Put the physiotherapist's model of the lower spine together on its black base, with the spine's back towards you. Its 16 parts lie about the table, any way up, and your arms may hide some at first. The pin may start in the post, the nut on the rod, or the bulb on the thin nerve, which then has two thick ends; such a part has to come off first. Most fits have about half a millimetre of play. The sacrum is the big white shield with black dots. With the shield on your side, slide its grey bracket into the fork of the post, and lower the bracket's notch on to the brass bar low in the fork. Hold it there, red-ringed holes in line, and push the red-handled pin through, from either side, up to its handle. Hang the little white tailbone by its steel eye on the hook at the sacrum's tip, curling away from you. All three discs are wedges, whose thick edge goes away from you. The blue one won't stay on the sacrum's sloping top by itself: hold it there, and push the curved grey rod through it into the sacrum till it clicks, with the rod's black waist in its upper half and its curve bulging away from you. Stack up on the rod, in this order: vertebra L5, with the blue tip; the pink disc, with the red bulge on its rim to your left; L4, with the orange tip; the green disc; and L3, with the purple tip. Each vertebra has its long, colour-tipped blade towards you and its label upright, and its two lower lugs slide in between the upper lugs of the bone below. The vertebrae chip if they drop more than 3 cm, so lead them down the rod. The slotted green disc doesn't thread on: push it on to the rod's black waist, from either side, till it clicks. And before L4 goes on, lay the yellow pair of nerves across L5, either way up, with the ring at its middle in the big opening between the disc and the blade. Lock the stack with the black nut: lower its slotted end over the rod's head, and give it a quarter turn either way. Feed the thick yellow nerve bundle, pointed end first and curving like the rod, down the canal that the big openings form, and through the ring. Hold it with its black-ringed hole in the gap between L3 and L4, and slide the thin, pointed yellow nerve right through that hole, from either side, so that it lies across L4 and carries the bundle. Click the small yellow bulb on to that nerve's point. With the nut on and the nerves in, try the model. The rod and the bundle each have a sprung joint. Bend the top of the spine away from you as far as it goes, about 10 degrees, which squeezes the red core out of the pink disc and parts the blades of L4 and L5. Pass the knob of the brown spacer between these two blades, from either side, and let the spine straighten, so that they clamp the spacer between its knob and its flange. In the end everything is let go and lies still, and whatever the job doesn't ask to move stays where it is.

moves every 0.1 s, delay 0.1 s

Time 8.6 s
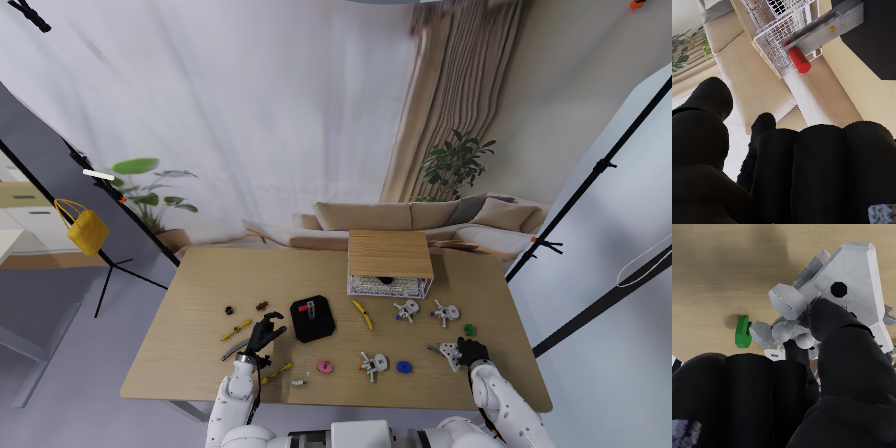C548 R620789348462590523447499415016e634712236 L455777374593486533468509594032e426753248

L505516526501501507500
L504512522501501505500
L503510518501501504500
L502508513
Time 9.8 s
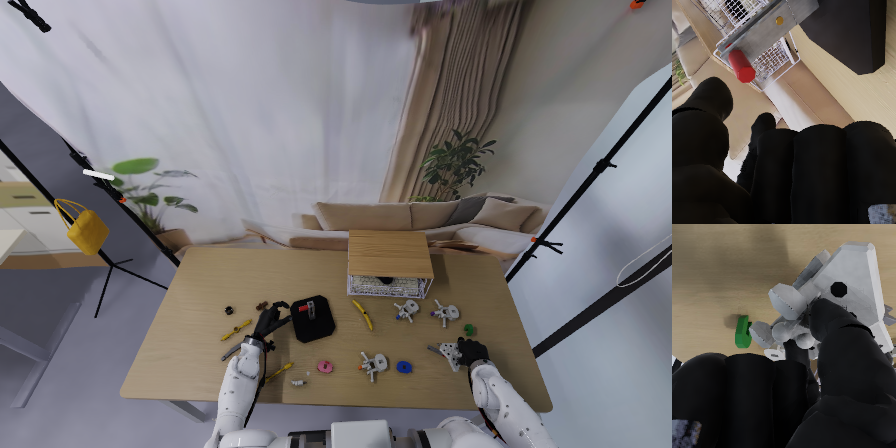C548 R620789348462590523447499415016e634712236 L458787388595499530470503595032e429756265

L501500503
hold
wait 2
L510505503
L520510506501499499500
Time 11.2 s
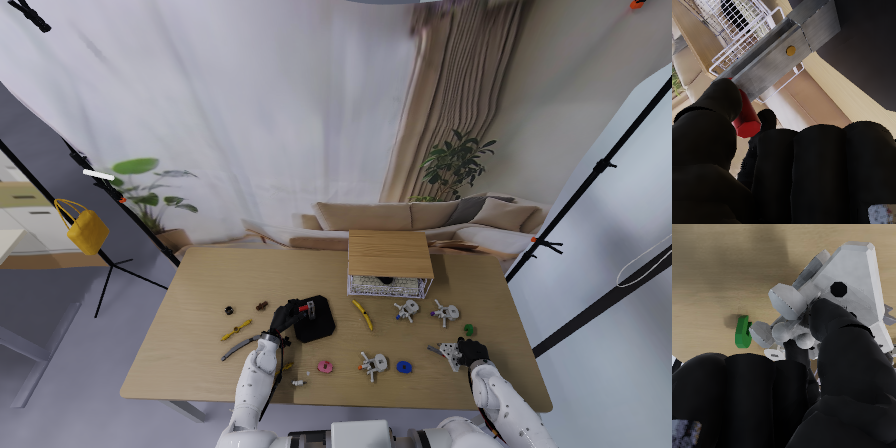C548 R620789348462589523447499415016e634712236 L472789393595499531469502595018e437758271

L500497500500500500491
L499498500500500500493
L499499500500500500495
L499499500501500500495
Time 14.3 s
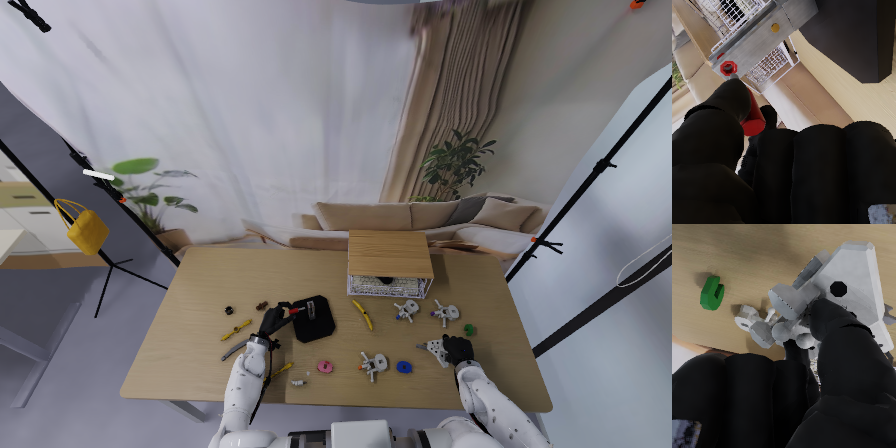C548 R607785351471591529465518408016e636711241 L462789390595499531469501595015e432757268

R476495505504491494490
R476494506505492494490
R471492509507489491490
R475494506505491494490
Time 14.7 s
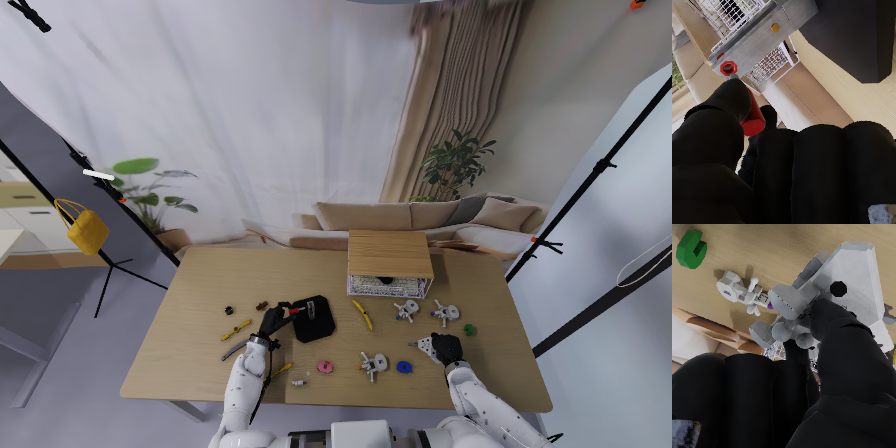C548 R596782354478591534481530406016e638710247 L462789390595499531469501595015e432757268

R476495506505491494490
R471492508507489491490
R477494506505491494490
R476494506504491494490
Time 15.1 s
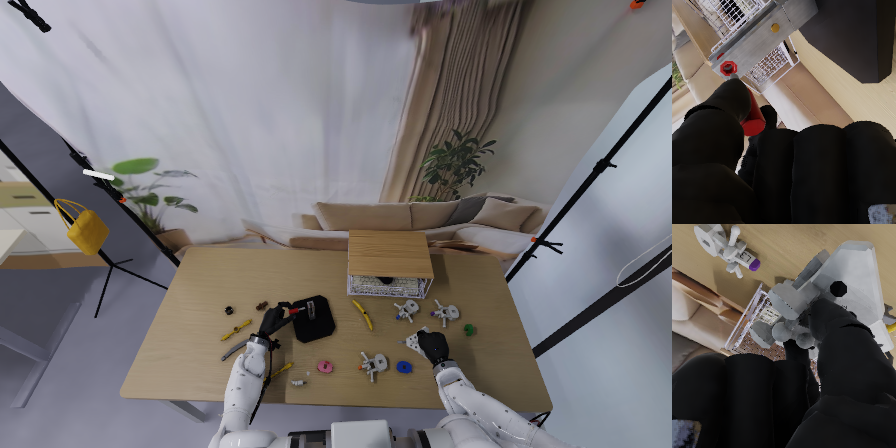C548 R587779356481591538496538408016e640710254 L462789390595499531469501595015e432757268

R471492509507489491490
R478493507505492494490
R477494506505492495490
R471491508507489491490
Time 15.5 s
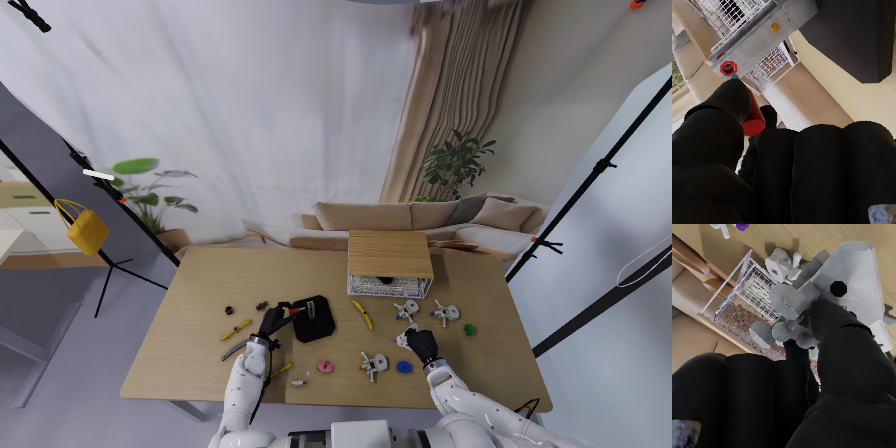C548 R577777359486589544513546412016e639714258 L462789390595499531469501595015e432757268

R479495506504493494490
R478493507505493495490
R471491509507489492490
R479495507505492495490
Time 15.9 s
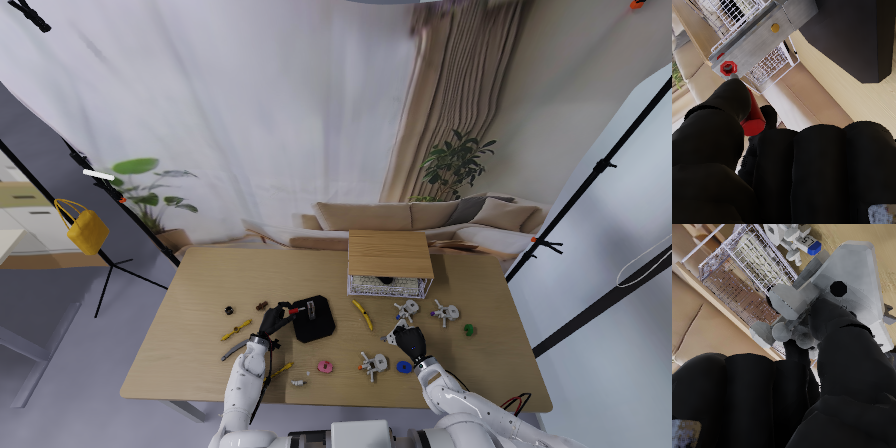C548 R566773361489586550531551419016e637720260 L462789390595499531469501595015e432757268

R480494507505493494490
R472493509507489491490
R479494507505492494490
R480494507505493494490
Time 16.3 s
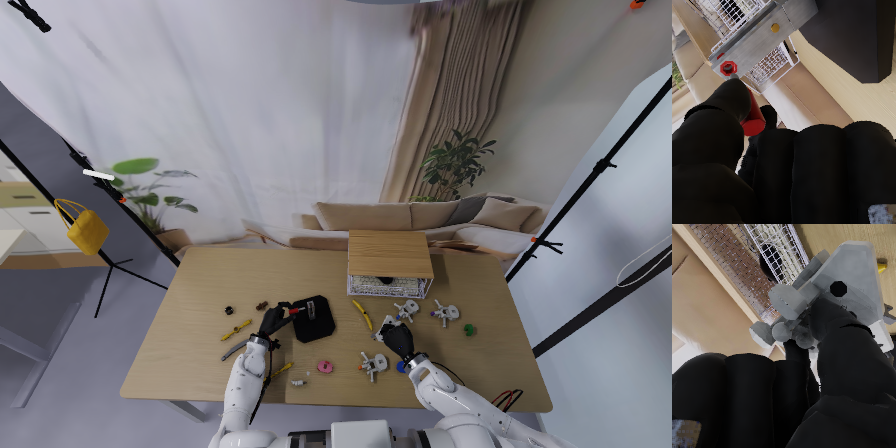C548 R557771363490583555544553428016e634726262 L462789390595499531469501595015e432757268

R472492509507490491490
R479494507505492495490
R480494508505492494490
R472493509507489491490
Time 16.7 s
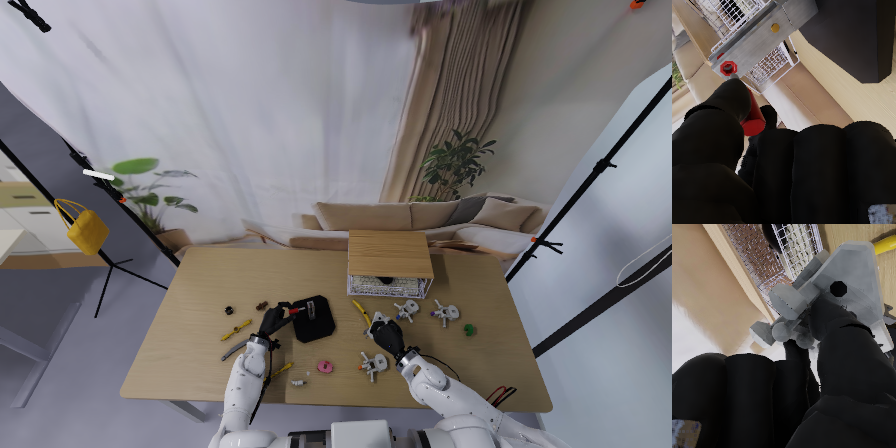C548 R548768366491579561559553439016e631731265 L462789390595499531469501595015e432757268

R478493507505493494490
R479493507505493494490
R472492509507489491490
R479493507505492495490
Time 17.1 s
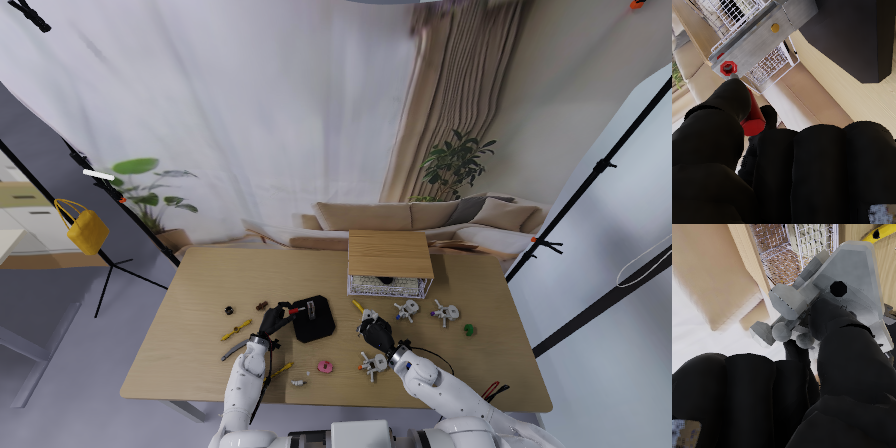C548 R537765368491574567572551453016e628736270 L462789390595499531469501595015e432757268

R479493508505492494490
R471493509507489491490
R478492507506492494490
R479493507505492494490
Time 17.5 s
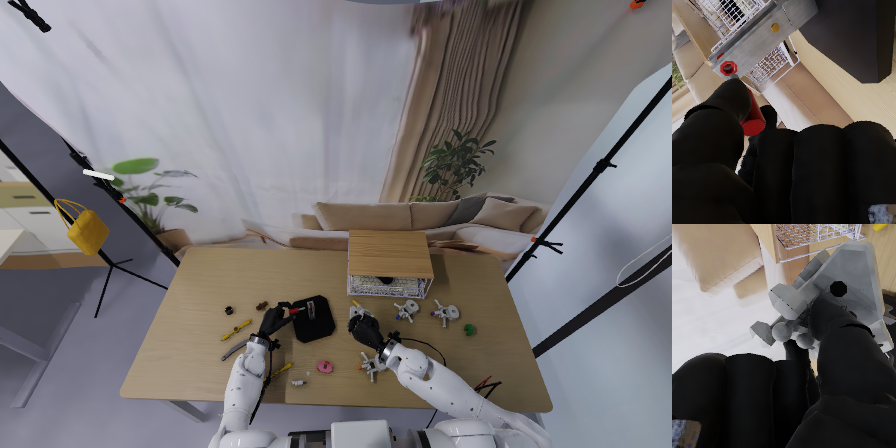C548 R528762371489569571581548467016e624739276 L462789390595499531469501595015e432757268

R472493509507489491490
R478493507505492494490
R478493508505492494490
R471492509507489491490
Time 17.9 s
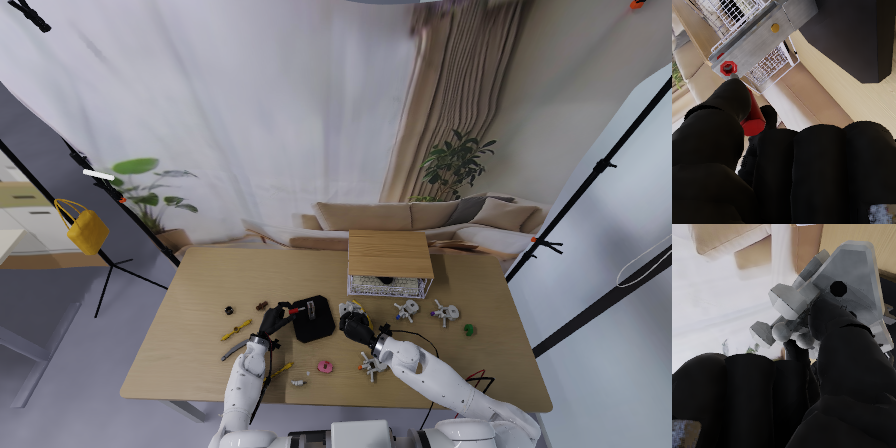C548 R518760373487565575590540481016e620741283 L462789390595499531469501595015e432757268

R478492507505492494490
R479492508505492494490
R472493509507489491490
R478492508506492494490
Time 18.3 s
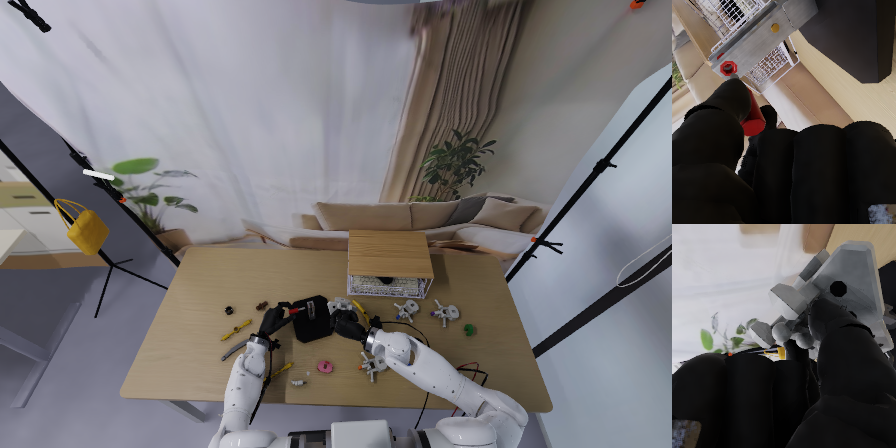C548 R507757376482559579595531498016e615742291 L462789390595499531469501595015e432757268

R478493508506492494490
R472493509507489490490
R478493507505492494490
R479492508505492494490
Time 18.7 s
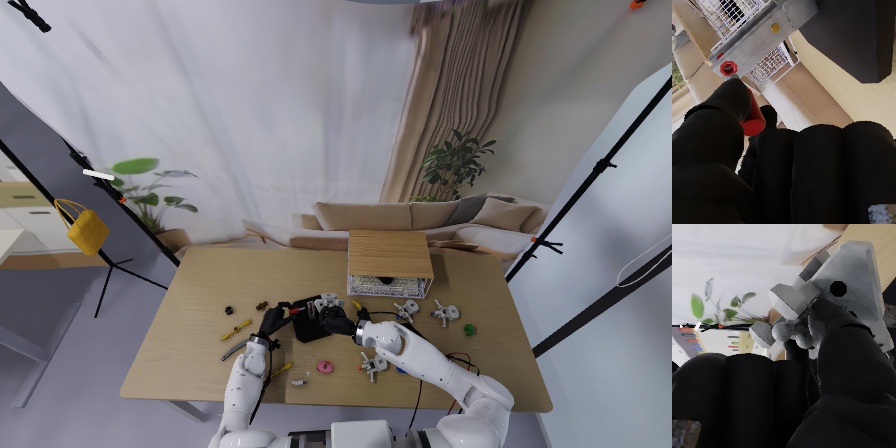C548 R498753378478554581597522512016e609741301 L462789390595499531469501595015e432757268

R476495508506491492490
R478492508506492494490
R483496507504493494490
R485499506504494494490
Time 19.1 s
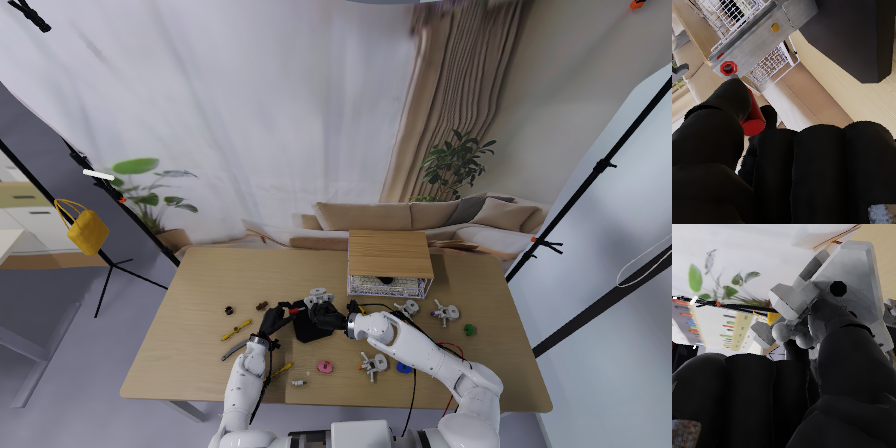C548 R490752380473551582596512525016e604738308 L462789390595499531469501595015e432757268

R486498505504495496490
R488499504503496497490
R494500503502498498490
R498503501
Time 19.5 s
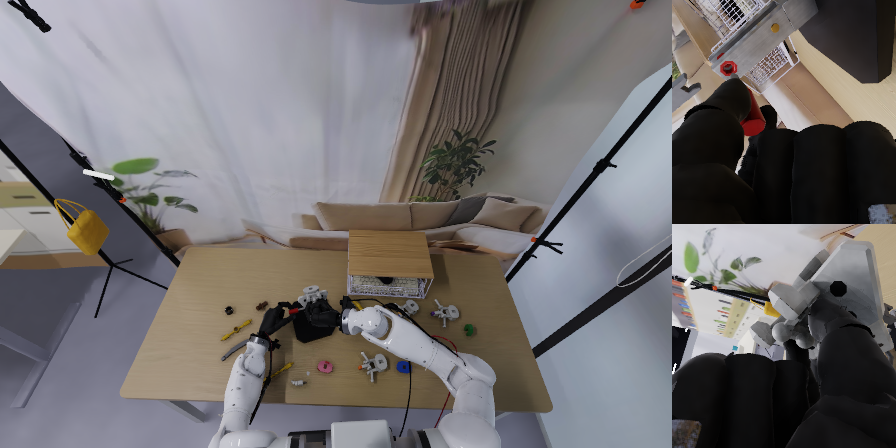C548 R485751381471548583595506530016e601737312 L462789390595499531469501595015e432757268

R499507501
R499509501
R499509500500499499490
R499509500
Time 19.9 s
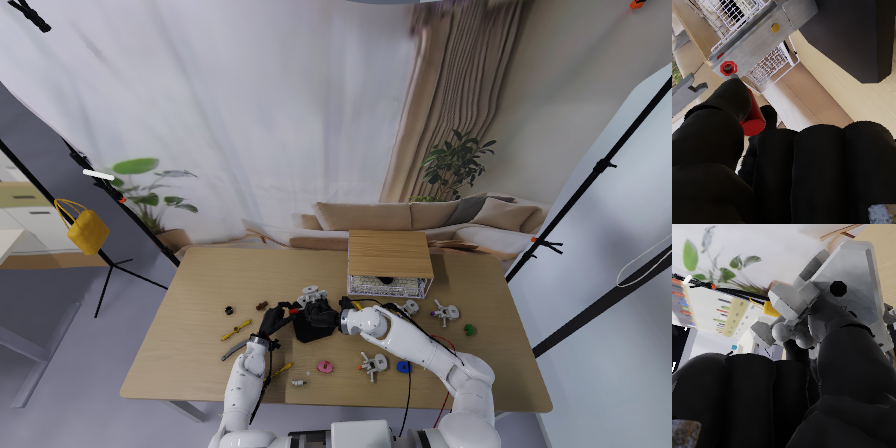C548 R485754382471548583595506531016e601737313 L462789390595499531469501595015e432757268

R499506500
R499503500
hold
hold
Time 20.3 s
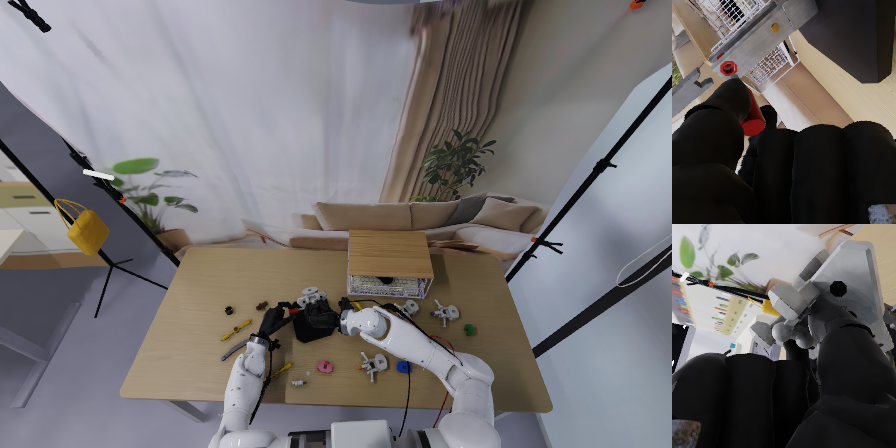C548 R484755382470548582595505531016e600737313 L462789390595499531469501595015e432757268

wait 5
R500502500
R500503500498501500490
R500506499
R500507500
R501505501
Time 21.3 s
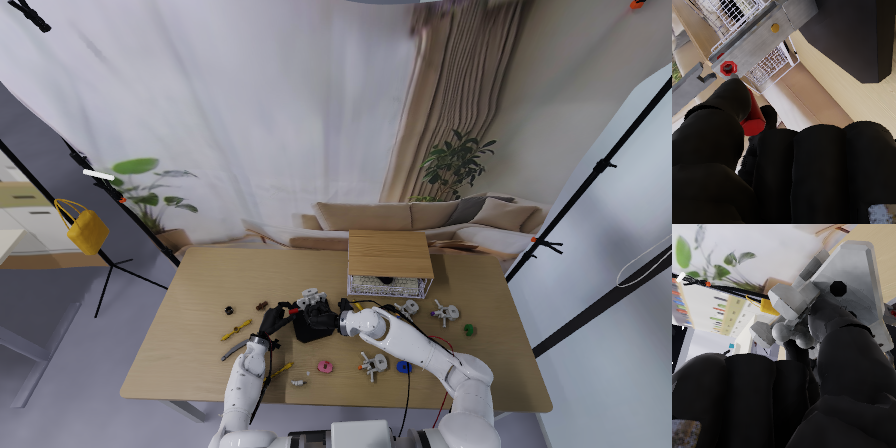C548 R484757381471550582595506530016e600737312 L462789390595499531469501595015e432757268

R501505501
R500505500
R500506500
R500506500
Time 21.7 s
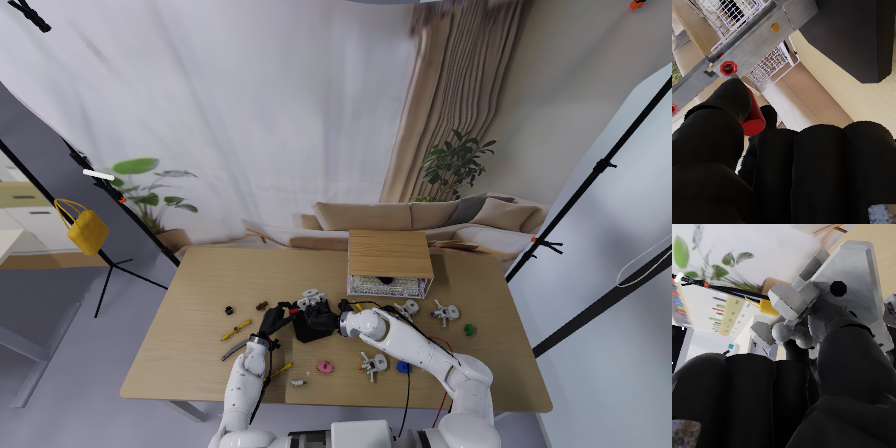C548 R484759382471550582595506530016e600738312 L462789390595499531469501595015e432757268

R500506500
R500506500
R500504500
hold
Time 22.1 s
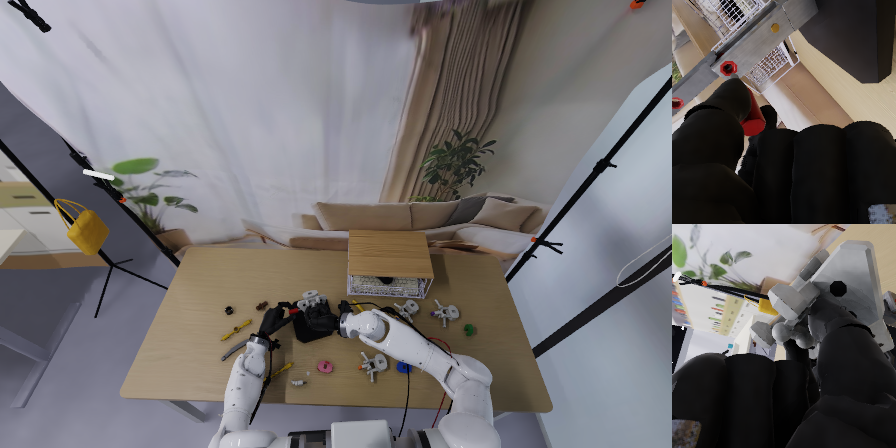C548 R484761382471550582595506530016e600738312 L462789390595499531469501595015e432757268

hold
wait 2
R500507501
R500514502500499501490
R500519503
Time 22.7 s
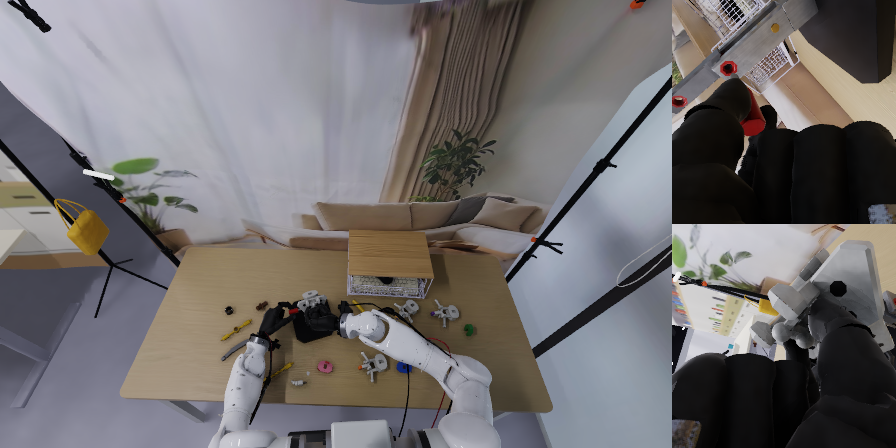C548 R484763382470549582595506531016e599739311 L462789390595499531469501595015e432757268

R500521503
R499521502
R500519500
R500513500
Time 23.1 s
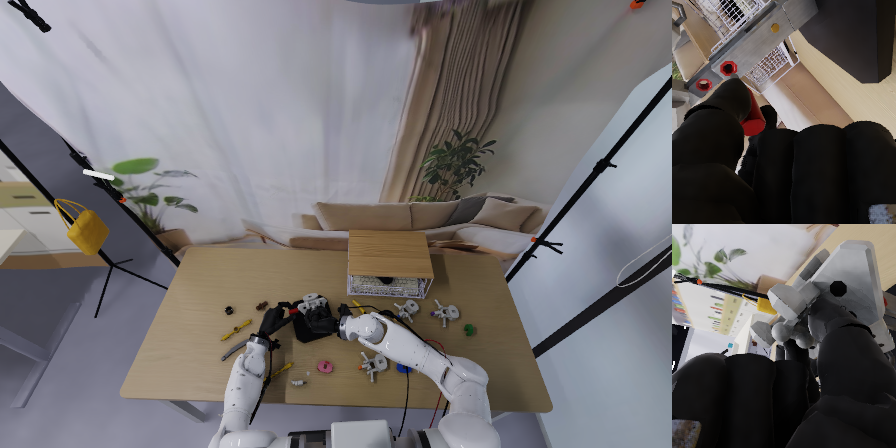C548 R484771383470549582595507531016e597740311 L462789390595499531469501595015e432757268

R500510500
R500509500
R500509500
R500508500
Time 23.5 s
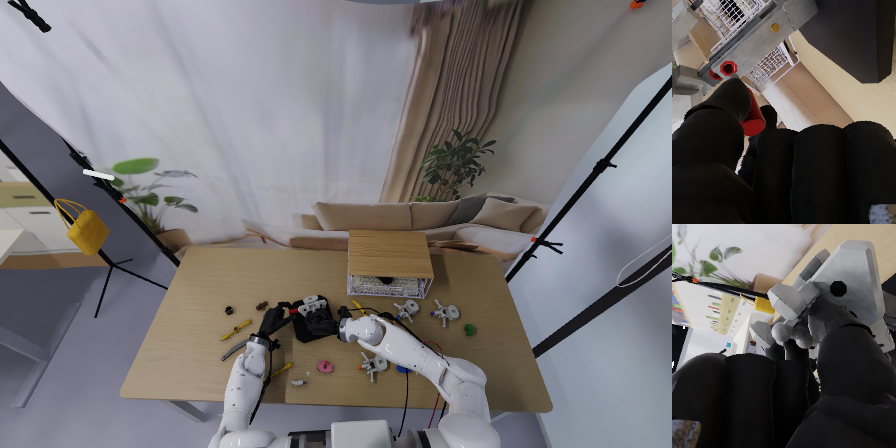C548 R484774383470549582595506531016e597741310 L462789390595499531469501595014e432757268

R500508500
R500508500
R500507500
R500504500
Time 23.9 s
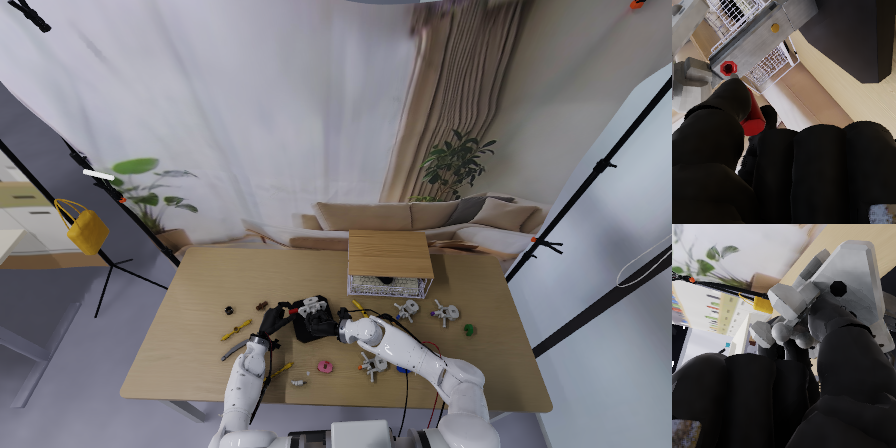C548 R484777383470549582595507531016e596742310 L462789390595499531469501595014e432757268

R500503500
R501503500
R501503500
R501503500
R501503500
R501503500
R501503500
R501503500
R501503500
R501503500
R501503500
R501503500
R501502500 L502500501500500499490
R501502500 L503500501501500498490
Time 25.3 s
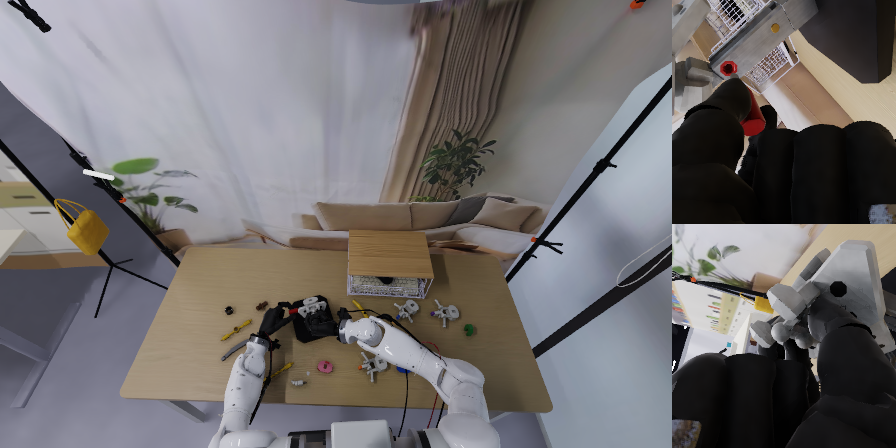C548 R484777383470549582595507531016e596742310 L461789390595499531469501595014e433757268

R501502500500499500490 L507501502
L510501504
R501502500 L511500504
R501502500 L509500503
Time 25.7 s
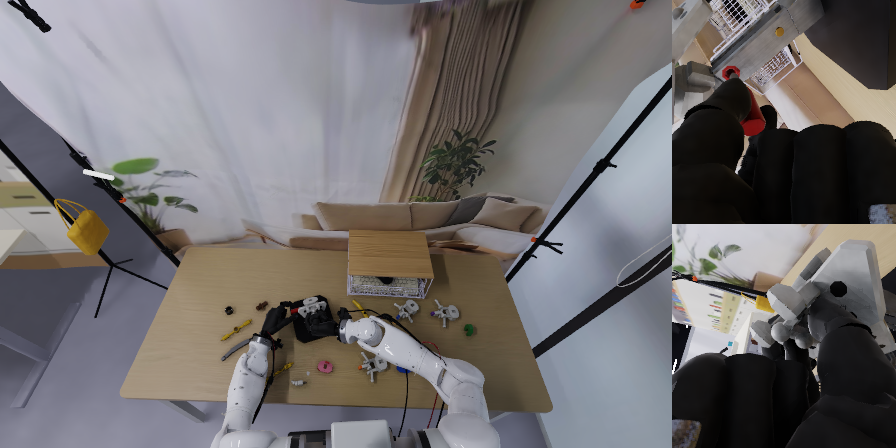C548 R484777383469549582595507532016e596742310 L465789391595497531469501595014e434758269

R501502500 L509500503
L509500503
L509500503
L508500502
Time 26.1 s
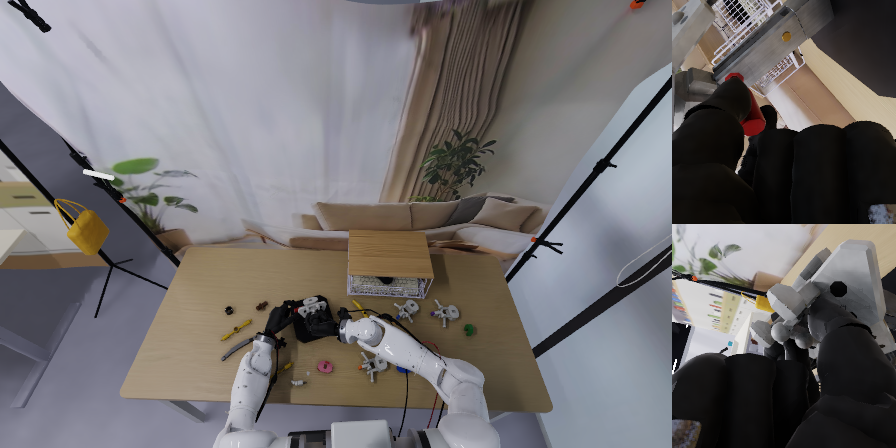C548 R484777383469549582594507532016e596742310 L468789392595497531469501595014e435758270

L506500502
L506500502
L507500502
L506500502
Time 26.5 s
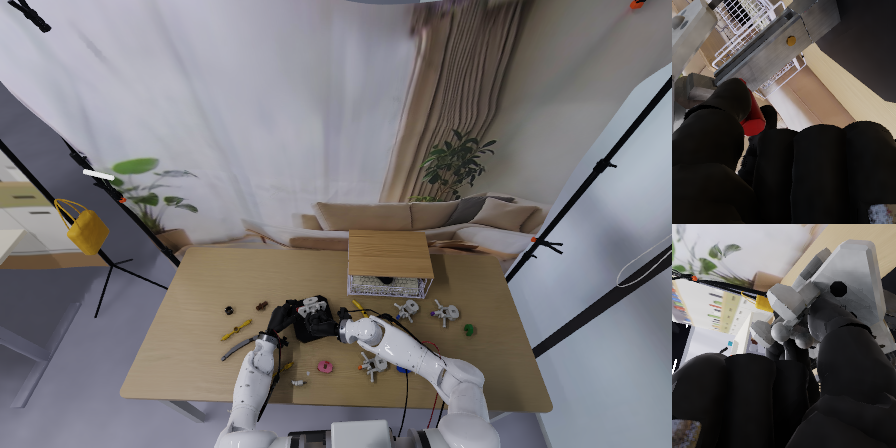C548 R484777383469549582594507532016e596742310 L470789392595497531469501595014e436758271

L506500502
L507500502
L505500502
L503500501
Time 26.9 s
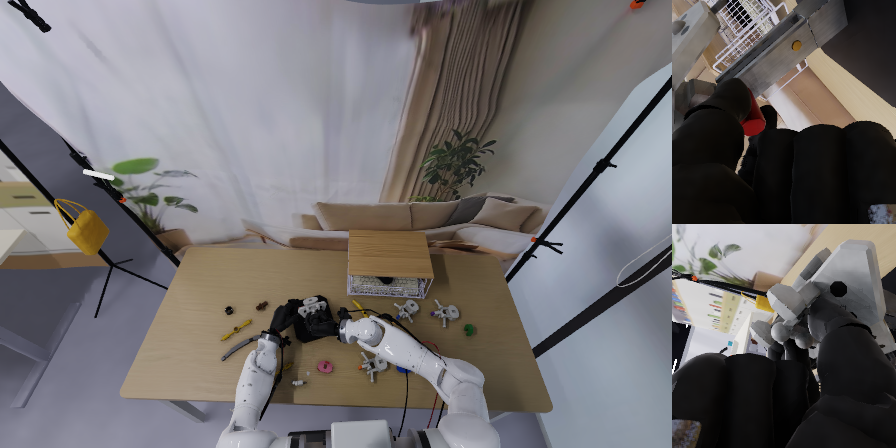C548 R484777383469549582594507532016e596742310 L472789393595497531469501595014e437759271

hold
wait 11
R501501500500500500514 L501500500500501499514
hold
R501501500500500500496 L501500500500500500496
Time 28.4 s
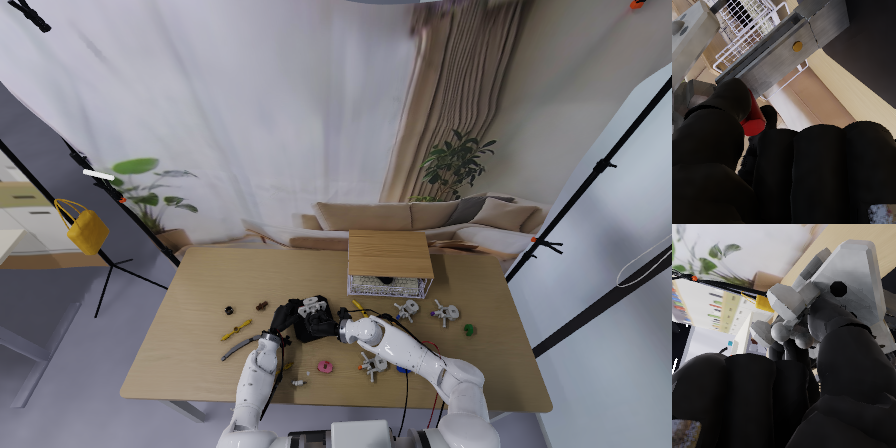C548 R484777383469549582594507532022e596742310 L472789393595496530470501595021e438759272

R500500500500500500490 L498500500500500500490
L498500499
L498500499
L498500499
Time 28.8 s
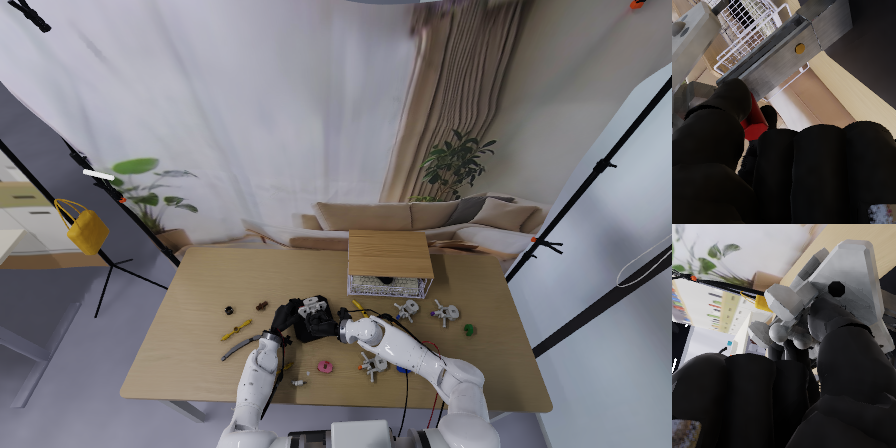C548 R484777383469549582594507532016e596742310 L472789393595496530470501595015e438759272

L498500499
R501497500500500500513 L497503499500500500513
R501494500500500500513 L496506498500500500513
R503496494501500501506 L490505497500499500505
R504499488 L484502496
R505504484 L480502496
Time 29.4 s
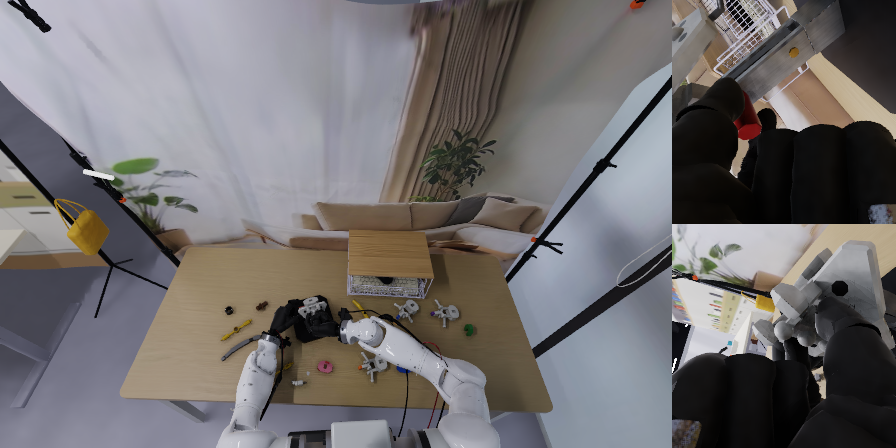C548 R485777381469548582595507532023e598742309 L470790392595496530470501595022e437758272

R503504483 L482503495
R502502486 L484503496
R502501490 L488502497
R502501492 L490502497
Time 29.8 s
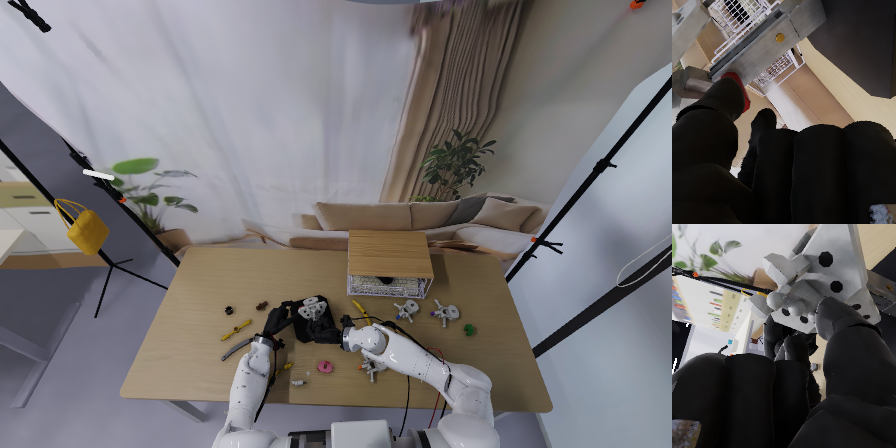C548 R487778376469548582594507532023e601742306 L464790391595496531469501595022e435758271

R501501492 L491502497
R501500492 L491502497
R501500492 L490502497
R502501493 L490502497
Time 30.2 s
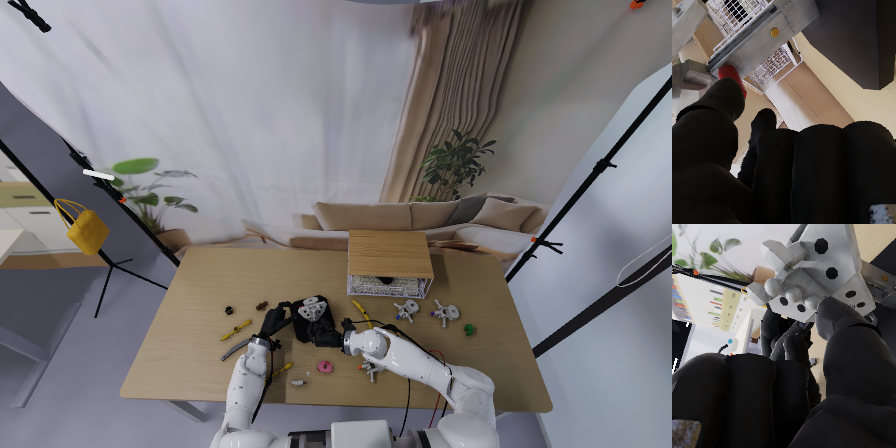C548 R487779374469548582594507532023e602743305 L462790390595496530470501595022e433757270

R501501494 L492502498
R501500497 L495502499
R500498499 L497502499
R500498499 L498502499
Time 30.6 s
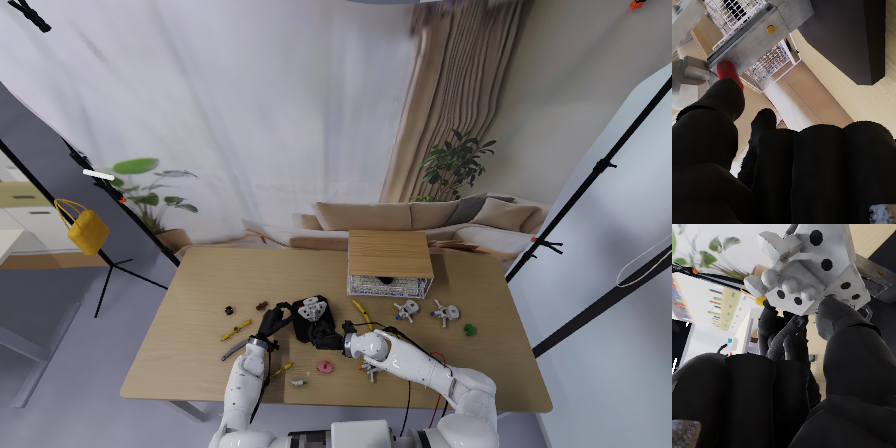C548 R488779372469548582594507532023e603743304 L460790389595496530470501595022e433757269

R499498499 L498502499
L498502499
L498502499
L498501499
L498501499
L498501500
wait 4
R510496496496501500500 L500501493499501505507
R520492493492502501500 L502502485498502510507
R528487491491502501500 L504502478498502513500
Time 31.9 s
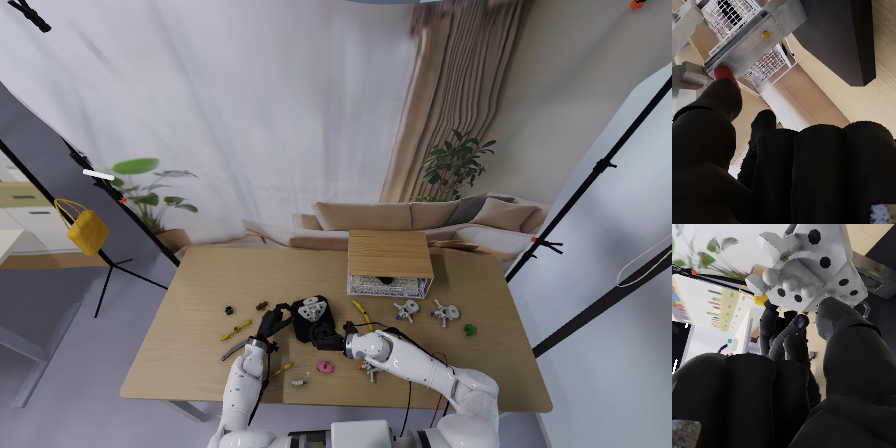C548 R491778370469553579595510530023e607741303 L460791387595504530470501595027e431756266

R531485489490502501500 L506503475498502514500
R524487492493502501500 L505501480499502510500
R524487492493503501500 L505501479498502511500
R528487489490503502500 L505502476498502515500
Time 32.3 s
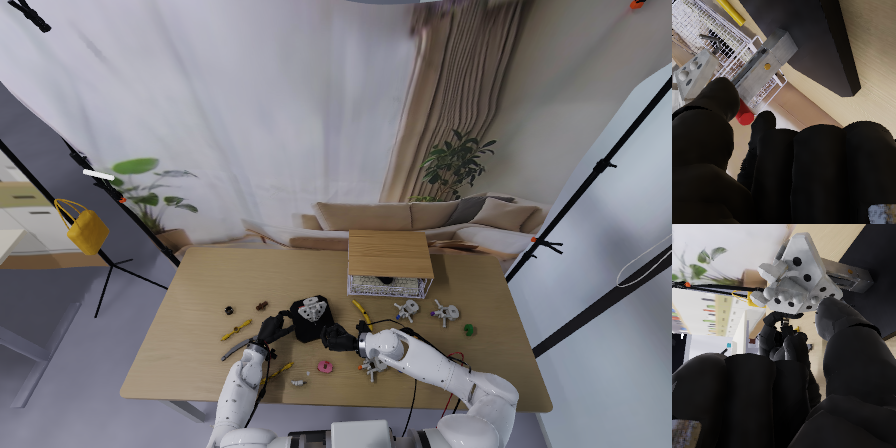C548 R502774366471563572596515525023e616737298 L462793379594522527472499596027e426754257

R523489493493502501500 L506501480499503510500
R518491495495501500500 L506502479498503511500
R517491493494501501500 L506504474497502516500
R512494497497501500500 L508502469497503517500
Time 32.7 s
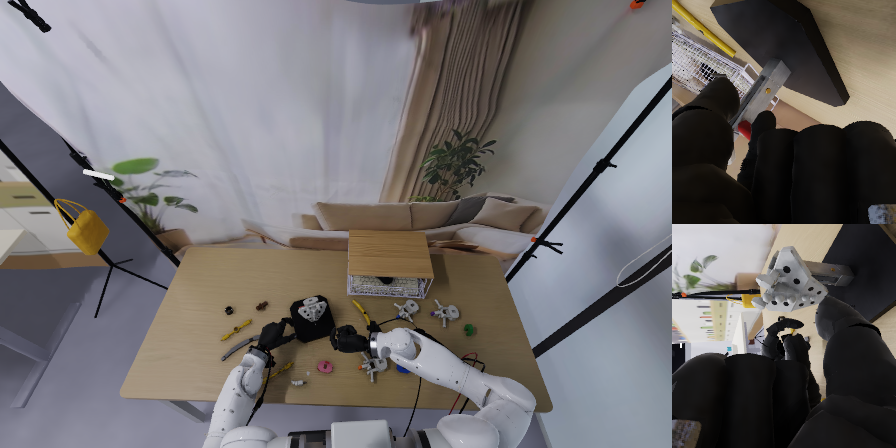C548 R511770363472570566596518521023e622733295 L463794370588542523476497597027e421750249

R504498500 L509503468497503517500
L508503469497503517500
L509502468497503517500
L509502468497504517500
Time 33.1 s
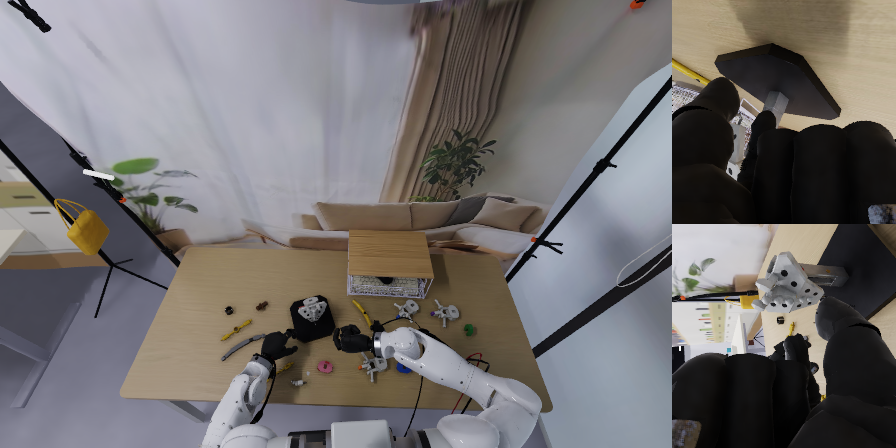C548 R512769363473570566596518521023e623732294 L466796358574565518479496598027e415744241

L510503468497504516500
L510503468497503516500
L511503468496503517500
L511503468496503517500
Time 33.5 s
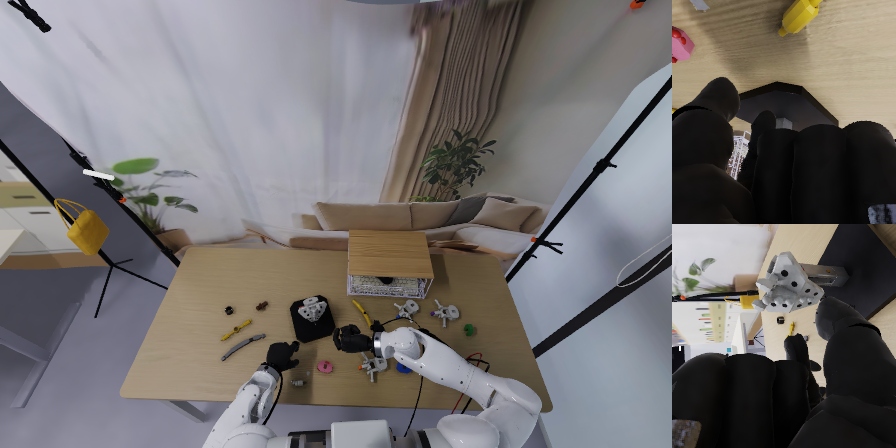C548 R512769363473570566596518521023e623732294 L468798346555583511484497599027e411739237

L511502471497503514500
L509502480498503508500
L507501484498502507500
L504502484498501508500
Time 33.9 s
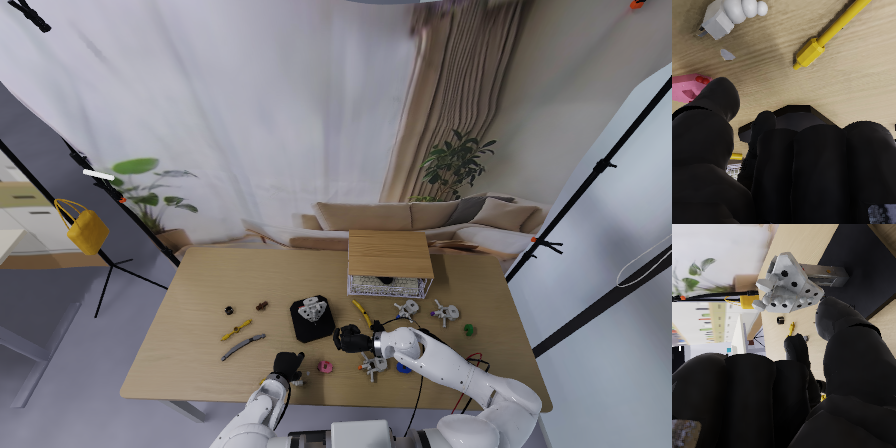C548 R512769363473570566596518521023e623732294 L470799338540591507487498599027e409736236

L507501484498502507500
L505501487498502506500
L505500491499501503500
L504499494500500503500
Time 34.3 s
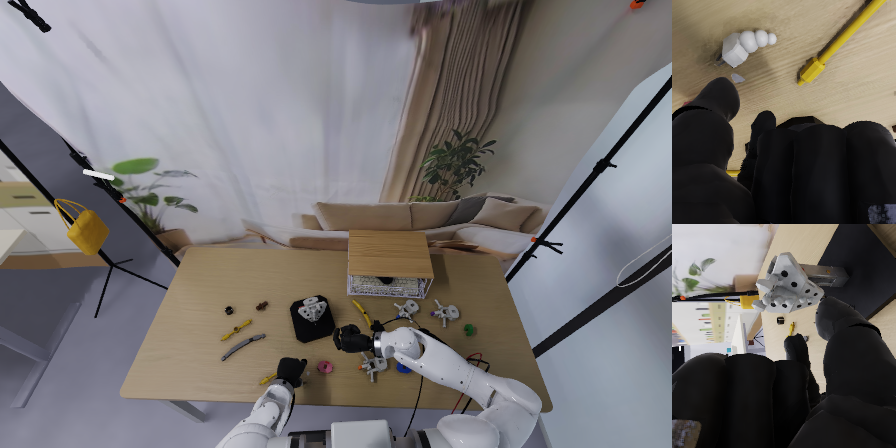C548 R512769363473570566596518521023e623732294 L472800333532595504489500599027e409735236

L503500493499501504500
L505499492499501503500
L504499493500501504500
L504500494
